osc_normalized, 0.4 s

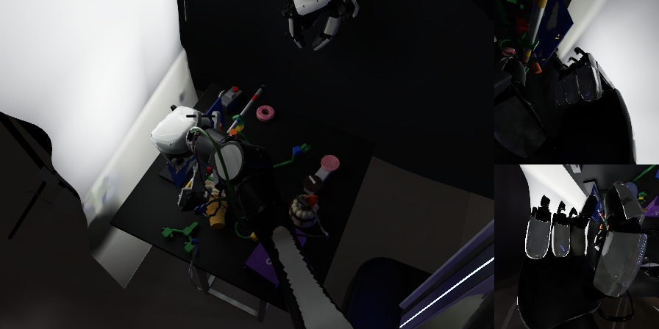R 429 -289 203, -12 57 -82, -98 -21 -1, 16, tips 36 92 69, 38 51 74, 22 74 7, 37 72 -7, 50 71 -23. L 518 75 198, -8 -57 -82, 99 -12 -2, 46, tips 23 -106 79, 23 -35 81, 19 -76 9, 34 -74 0, 49 -77 -18. Camera 273 443 832, 21 -50 -84, -92 -40 0

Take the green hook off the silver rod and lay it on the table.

[0.001, -0.001, 0.000, 0.006, 0.001, 0.002, 0.55, 0.000, 0.000, 0.000, 0.000, 0.000, 0.000, 0.000, 0.000, 0.000, 0.000, 0.000, 0.000, 0.000, 0.000, 0.000, 0.001, 0.023, -0.085, 0.003, 0.004, 0.013, -0.08, 0.000, 0.000, 0.000, 0.000, 0.000, 0.000, 0.000, 0.000, 0.000, 0.000, 0.000, 0.000, 0.000, 0.000, 0.000]
